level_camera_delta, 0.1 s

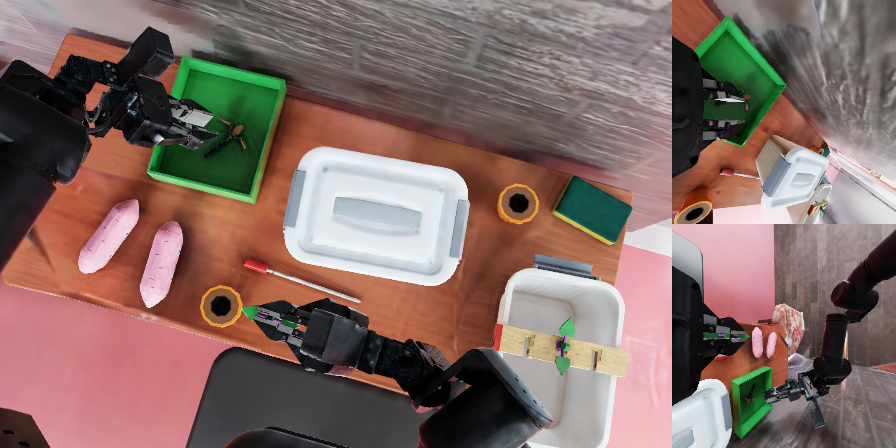R -83 841 27, -84 47 27, 31 0 95, 6. L -197 946 311, 69 72 1, 29 -26 -92, 30. Camera 1049, 0 99 17, 100 0 0

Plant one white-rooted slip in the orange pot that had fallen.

R478514506500500500494 L500500500500500500501
